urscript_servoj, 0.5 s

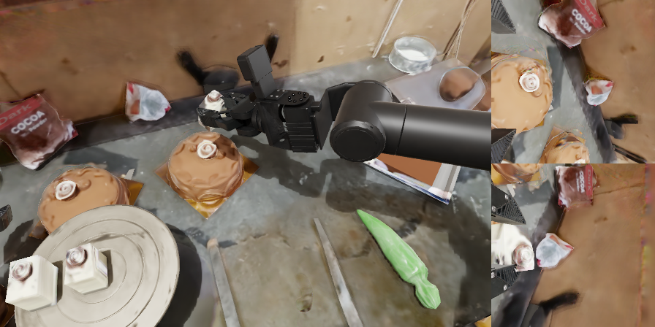R joints -103 -40 105 -99 -104 12 -17, 636 26 241, 68 60 -42, 65 -76 -4, 48. L joints -5 53 35 -122 32 79 -45, 477 447 218, 75 -31 -58, -37 -93 1, 108. Camera 148 30 709, 57 -9 -82, -16 -99 0
servoj([-1.7913, -0.6976, 1.8387, -1.7264, -1.8211, 0.2015, -0.3002]) # right
rq_move(143) # right
servoj([-0.0788, 0.9196, 0.6117, -2.1370, 0.5596, 1.3813, -0.7797]) # left
rq_move(0) # left

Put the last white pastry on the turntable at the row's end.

servoj([-1.7067, -0.6613, 1.6728, -1.9491, -1.5431, 0.3586, 0.1554]) # right
rq_move(147) # right
